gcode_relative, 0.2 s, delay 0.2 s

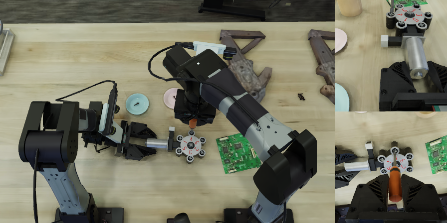R 261 -55 133, -3 -2 -100, -16 -99 2, 20. L 229 65 14, -8 -95 -30, -100 8 0, 29. Camera -14 7 893, 38 1 -93, 1 -100 -1

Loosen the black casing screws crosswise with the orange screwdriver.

T1 G91 G1 X-0.3 Y0.2 Z0.3 A-0.1 B0.0 C0.4 S0.0
T2 G91 G1 X0.0 Y0.0 Z0.0 A0.0 B0.0 C0.0 S0.0
